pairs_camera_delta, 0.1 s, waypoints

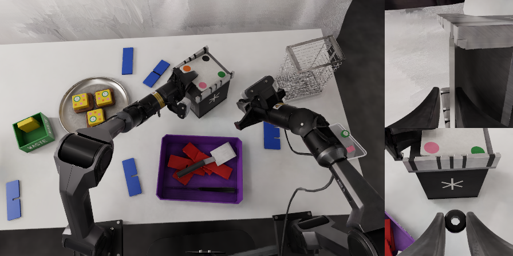R 149 -71 765, -45 -28 85, 78 -59 22, 20. L 2 -163 860, 75 -56 36, -9 45 89, 14. Camera 906, -2 -38 -93

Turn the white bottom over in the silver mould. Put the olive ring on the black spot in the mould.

R: position x=+1 y=+0 z=+0 rotation rx=+0.0 ry=+0.4 rz=+0.2 grip=-6 | L: position x=-13 y=+17 z=+5 rotation rx=-6.1 ry=-4.8 rz=+4.1 grip=-1
